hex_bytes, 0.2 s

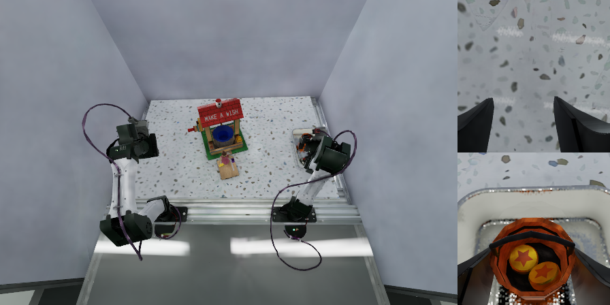R 391 883 604, 0 17 99, 100 0 0, 61. L -395 731 451, -8 75 65, 99 1 11, 49. Camera 932, -4 86 51, 100 5 0

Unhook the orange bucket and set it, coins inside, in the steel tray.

80180A801800800800C3A8008008008008008006BE
